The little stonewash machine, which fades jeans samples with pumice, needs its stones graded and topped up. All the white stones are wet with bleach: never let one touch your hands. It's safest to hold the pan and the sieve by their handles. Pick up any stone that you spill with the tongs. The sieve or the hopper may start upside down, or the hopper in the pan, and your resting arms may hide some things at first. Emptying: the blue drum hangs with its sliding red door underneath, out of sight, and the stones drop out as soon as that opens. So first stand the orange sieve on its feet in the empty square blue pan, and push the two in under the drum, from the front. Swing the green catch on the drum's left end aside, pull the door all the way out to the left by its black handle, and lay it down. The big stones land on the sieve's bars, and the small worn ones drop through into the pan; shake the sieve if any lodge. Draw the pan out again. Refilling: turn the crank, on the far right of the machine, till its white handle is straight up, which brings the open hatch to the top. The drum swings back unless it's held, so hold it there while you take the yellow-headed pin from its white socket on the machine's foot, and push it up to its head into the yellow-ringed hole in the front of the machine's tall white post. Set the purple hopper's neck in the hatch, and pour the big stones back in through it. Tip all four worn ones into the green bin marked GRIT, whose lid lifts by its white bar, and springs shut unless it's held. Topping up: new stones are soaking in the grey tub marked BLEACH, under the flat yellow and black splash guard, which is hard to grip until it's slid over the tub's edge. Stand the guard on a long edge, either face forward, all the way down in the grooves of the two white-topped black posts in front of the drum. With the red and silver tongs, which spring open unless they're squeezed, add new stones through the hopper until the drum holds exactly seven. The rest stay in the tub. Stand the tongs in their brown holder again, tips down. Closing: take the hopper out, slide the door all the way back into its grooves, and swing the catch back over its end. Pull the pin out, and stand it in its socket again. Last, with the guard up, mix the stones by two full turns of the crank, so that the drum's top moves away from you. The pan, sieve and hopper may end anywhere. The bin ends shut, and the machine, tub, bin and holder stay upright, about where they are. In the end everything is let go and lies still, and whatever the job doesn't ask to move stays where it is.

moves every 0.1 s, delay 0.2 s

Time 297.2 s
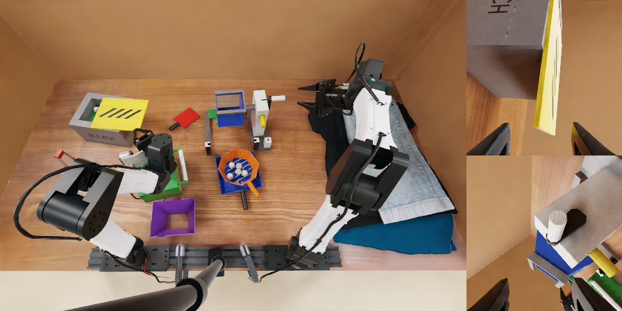C563 R553643378430548553507578438043 L419669357436519574490402517043

L504501502500507497500
L501501506501505498500
L499502506500504499500
L498503507499503500500
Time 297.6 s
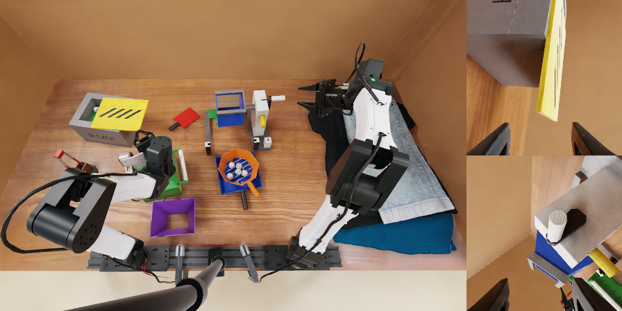C563 R553643378430548553507578438043 L420669357440521577488402517043

L499503508499503500500
L499501509500503500500
L500498510501503500500
L501498507500503500500
